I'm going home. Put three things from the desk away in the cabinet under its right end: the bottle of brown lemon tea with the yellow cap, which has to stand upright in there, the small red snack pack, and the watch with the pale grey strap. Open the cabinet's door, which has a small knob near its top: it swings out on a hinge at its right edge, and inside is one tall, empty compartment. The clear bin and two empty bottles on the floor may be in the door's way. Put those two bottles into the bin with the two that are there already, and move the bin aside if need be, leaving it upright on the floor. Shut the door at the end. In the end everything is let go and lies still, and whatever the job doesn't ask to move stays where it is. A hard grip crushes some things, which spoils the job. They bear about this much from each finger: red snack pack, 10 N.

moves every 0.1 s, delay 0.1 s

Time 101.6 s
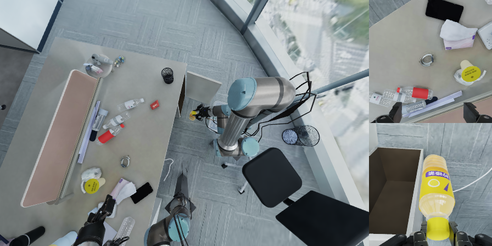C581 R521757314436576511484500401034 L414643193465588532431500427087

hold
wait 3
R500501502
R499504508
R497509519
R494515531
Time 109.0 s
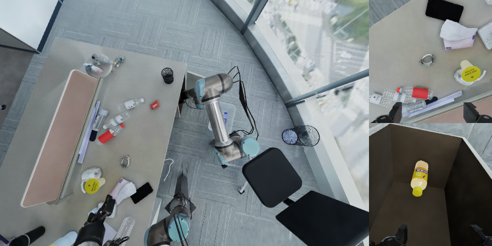C581 R485819369437578504496502400088 L414643193465588532431500427087

R531438473500495499500
R532436472500494499500
R536429470501494499500
R539423467501493498500
R530440474501495499500
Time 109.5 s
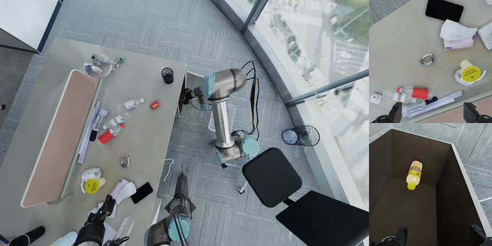C581 R495798361438579501502503400088 L414643193465588532431500427087

R531438473501494499500
R532436472501494499500
R535430470501494499500
R538425467501493498500
R536429468501494499500
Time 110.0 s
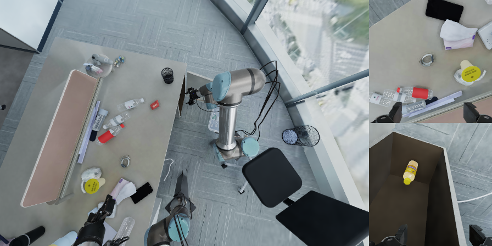C581 R505778352439579498508504400088 L414643193465588532431500427087

R534434470501494499500
R529446475500495499500
R524456479500496499500
R516470486500497499500
R510482491
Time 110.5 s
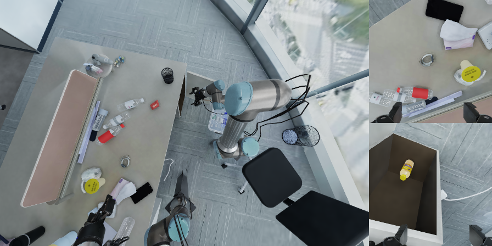C581 R514759344440580495514505401088 L414643193465588532431500427087

R505491495
R503496497
R501498498
hold
hold
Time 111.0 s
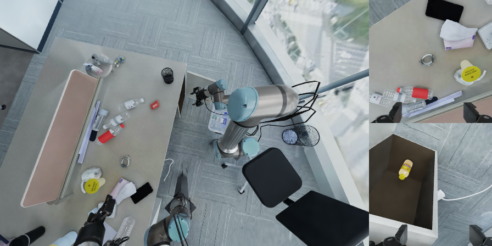C581 R516755343441580495515505401088 L414643193465588532431500427087

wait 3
R495497498
R482487491500499499500
R462471480500497498500
R439452465500496497500
R419433446501494496500
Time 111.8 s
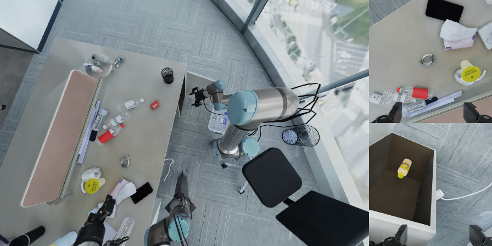C581 R512753340442581494516504401088 L414643193465588532431500427087

R431443452501495497500
R423431435501495497500
R420421418501495498500
R436435431501496499500
R434425414501495500500
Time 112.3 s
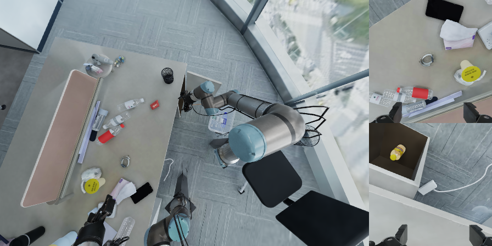C581 R490733324445583491522504403088 L414643193465588532431500427087

R439420403501495501500
R453436421501496501500
R458434415501497502500
R467440421500497502500
R475450433
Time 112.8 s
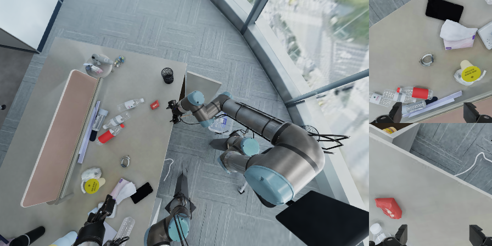C581 R473713299445583490526505404088 L414643193465588532431500427087

R483464452
R490478470
R495488484
R497494493
R498497497
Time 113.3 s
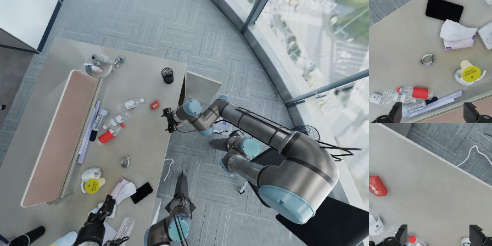C581 R468702285444582489528505404088 L414643193465588532431500427087

R499498499
hold
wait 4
R497500500500499500500
R489500499501496499500
R476499498502492498500
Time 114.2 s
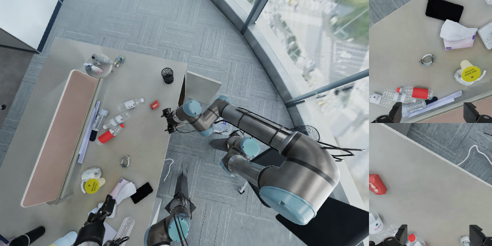C581 R467702284444582489528506404088 L414643193465588532431500427087

R459500494502487496500
R442502490503481495500
R426505483504476494500
R412510474504471493500
R401517463505467492500
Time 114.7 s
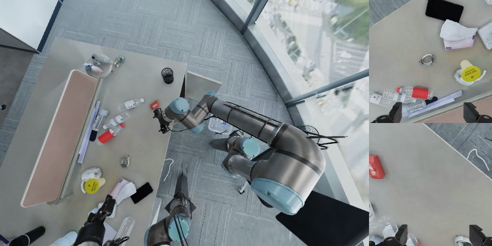C581 R456701283448584484539506408088 L414643193465588532431500427087

R393525450505464491500
R390534437506461491500
R415529447504470493500
R418536436504469494500
R422542426504468494500
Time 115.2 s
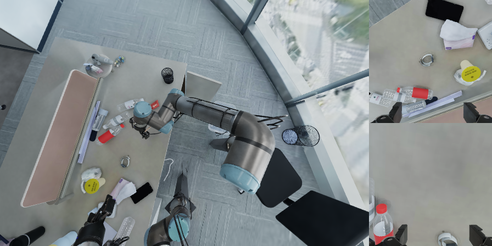C581 R424708269465589472572506430088 L414643193465588532431500427087

R422550413505465493500
R440542428504472495500
R445546422504472495500
R452548420503473495500
R457551416503473495500
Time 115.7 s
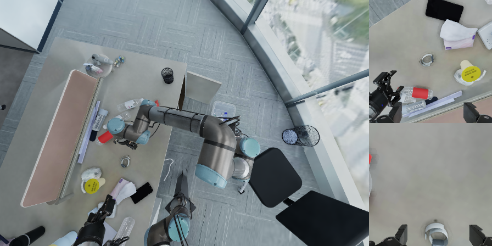C581 R402720247480592467590504456088 L414643193465588532431500427087

R464550417503474495500
R472545427502477496500
R481535444502483497500
R489524463501489498500
R494515478501494499500
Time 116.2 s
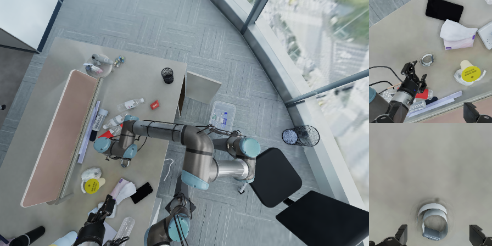C581 R392733225492594466598501480088 L414643193465588532431500427087

R498509489500497499500
R499505494
R500504497
R500503498
R500502499
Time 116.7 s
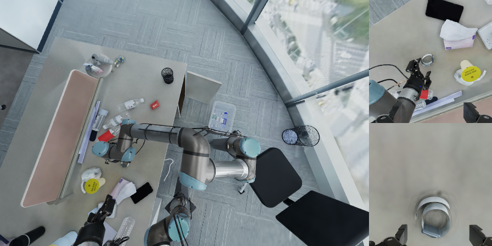C581 R391735221494594466599500483088 L414643193465588532431500427087

hold
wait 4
R498509498500498500500
R493527494500494500500
R491537492500492500500
R492533493500492500500
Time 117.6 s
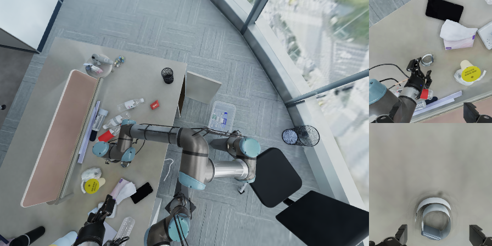C581 R390738220495594466599499485088 L414643193465588532431500427087

R495524495500494500500
R497514497500497500500
R499507498
R499503499
hold
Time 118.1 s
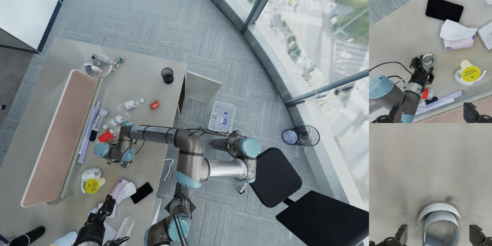C581 R388745219497594465600499491088 L414643193465588532431500427087

hold
hold
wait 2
R500500500500500500460
R501500500500500500460
R501500500500500500460
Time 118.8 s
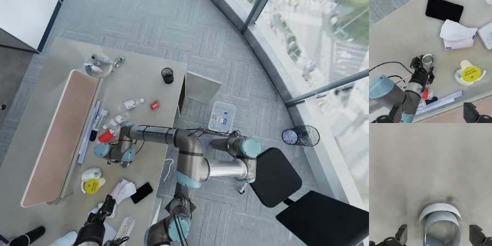C581 R388745219497594466600500491088 L414643193465588532431500427087

hold
R501500500500500500460
R500499500500500500460
R500498500500500500460
R500498500500500500460
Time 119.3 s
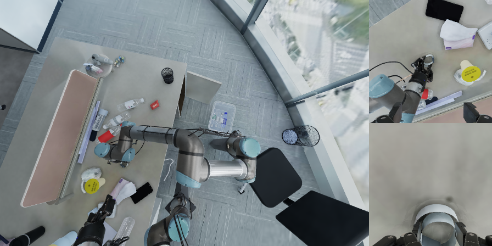C581 R388746219497594466600500491054 L414643193465588532431500427087

R500499500500500500460
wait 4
R500488500
R500477500
R510460507501504500490
R519448514501509500490
R534444524501515500490
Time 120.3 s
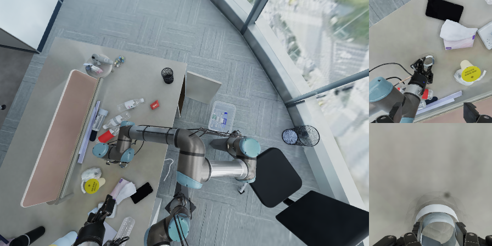C581 R389740219497594466600500490054 L414643193465588532431500427087

R546444533500521500490
R555445539500524500490
R560447542500527499490
R548461533500521499490
R548463533500521499490
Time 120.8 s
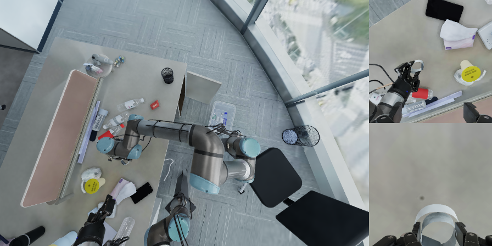C581 R402723228490594467595500470054 L414643193465588532431500427087

R548463533500521499490
R547463533500521500490
R546463532501521500490
R540469528501518500490
R533475523500515500490
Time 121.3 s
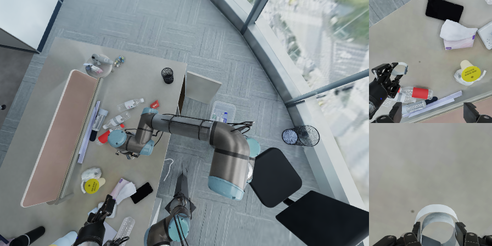C581 R416712237484594470587499450054 L414643193465588532431500427087

R523483516500510500490
R515490511500506500490
R508495507500503500490
R504498504
R502500503
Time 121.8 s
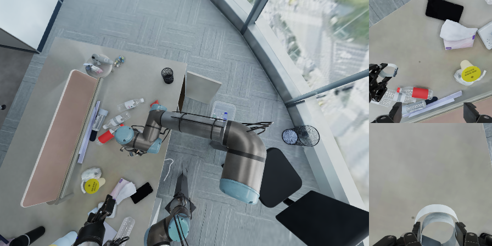C581 R423706242481594472581499442054 L414643193465588532431500427087

R501501502
hold
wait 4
R503503508500501500490
R513509530500503499490
R531520561500506499490
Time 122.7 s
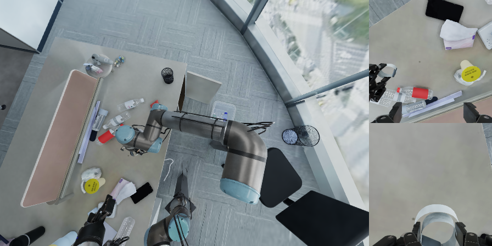C581 R424707243481594472581499441054 L414643193465588532431500427087

R553531595501510499490
R580542622501513499490
R569536601501511500490
R590542608501513500490
R569531576500510500490
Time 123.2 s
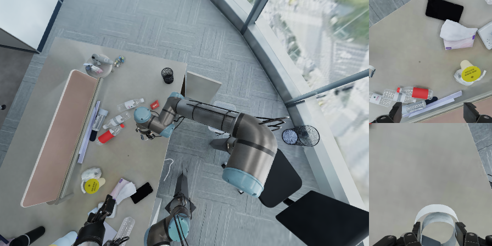C581 R439716270479595475575499433054 L414643193465588532431500427087

R592538583500512500490
R612544583500514500490
R594537565500512500490
R608541560500513500490
R612541548500514500490
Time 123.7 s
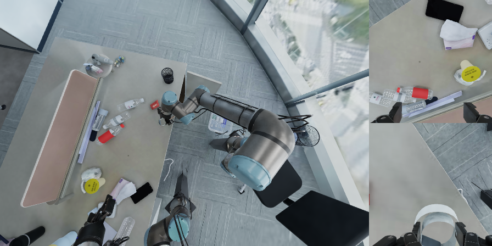C581 R467728295476595478565499424054 L414643193465588532431500427087

R589532534500511500490
R588531526500511500490
R577527517500510501490
R563522511500508501490
R544516506500505501490
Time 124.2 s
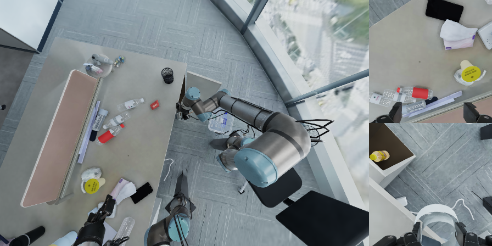C581 R495738306474595481555499417054 L414643193465588532431500427087

R526509502499503500490
R513505501
R506502500
R503501500
hold
